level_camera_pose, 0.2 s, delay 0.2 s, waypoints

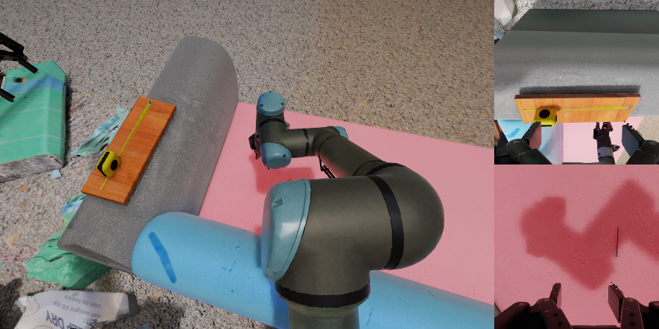R 62 873 488, 0 100 0, 69 0 -72, 55. L -530 490 484, 60 79 -15, 24 1 97, 87. Camera 1024, 0 88 48, 100 0 0
R515718372500600500569500428055 L367622371560579485524501597087

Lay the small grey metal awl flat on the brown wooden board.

R534735368500600500570500428056 L367622371560579484524501597087
